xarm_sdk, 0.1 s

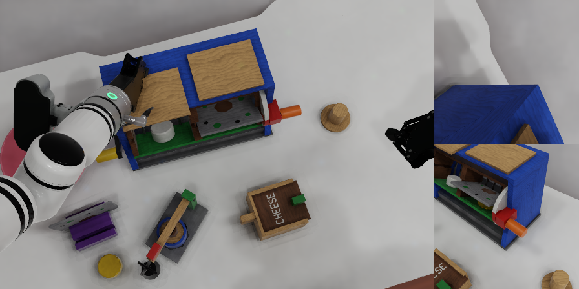R 340 -268 173, 51 43 -74, 65 -76 0, 0. L 552 72 183, 60 -37 -71, 60 -39 70, 0. Camera 179 64 947, 28 -9 -96, -30 -95 0
right.set_servo_cartesian([339.7, -267.9, 172.7, 180.0, -42.1, 40.2])
right.set_gripper_position(0)
left.set_servo_cartesian([552.1, 71.7, 183.3, 135.4, -0.6, 57.8])
left.set_gripper_position(0)

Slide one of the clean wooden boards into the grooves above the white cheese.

left.set_servo_cartesian([541.0, 72.8, 179.6, 135.9, -0.3, 57.7])
